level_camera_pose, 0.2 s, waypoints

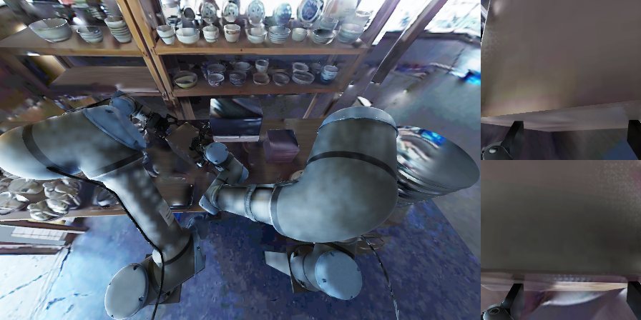R -166 667 448, -32 79 52, 58 -27 77, 88. L -353 666 584, 68 74 -6, -54 43 -72, 88. Camera 760, 3 85 52, 100 -3 0
R459667362468579552558473577088 L412666396568574494446543428088

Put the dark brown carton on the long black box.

R458663362467579552558474577088 L412664396567574494446543428088
